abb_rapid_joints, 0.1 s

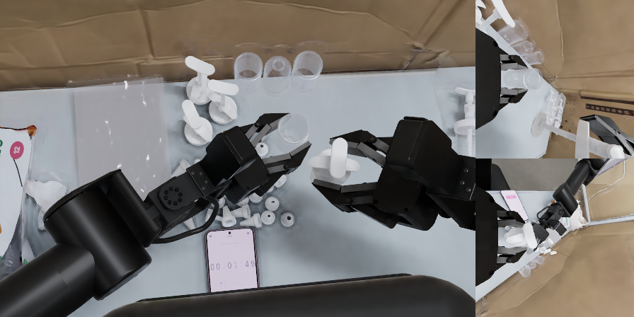R joints 30 -31 5 -154 7 56 52, 269 -107 253, 35 68 -64, 89 -46 -1, 45. L joints -10 32 -61 -99 21 7 -3, 340 -75 112, 46 -81 -37, -87 -49 -1, 41. Camera 162 13 920, 18 -1 -98, -8 -100 0
T_ROB_R: MoveAbsJ [30.0,-31.3,4.8,-154.3,7.1,56.1,52.0], vmax, fine, tool0;
T_ROB_R: g_MoveTo 44.6;
T_ROB_L: MoveAbsJ [-9.8,31.9,-61.0,-98.9,20.7,7.2,-2.9], vmax, fine, tool0;
T_ROB_L: g_MoveTo 41.0;

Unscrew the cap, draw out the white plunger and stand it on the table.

T_ROB_R: MoveAbsJ [35.9,-28.6,1.5,-153.0,7.6,52.9,49.1], vmax, fine, tool0;
T_ROB_R: g_MoveTo 0.0;
T_ROB_L: MoveAbsJ [-8.8,27.7,-60.7,-97.3,19.9,8.6,2.3], vmax, fine, tool0;
T_ROB_L: g_MoveTo 0.0;
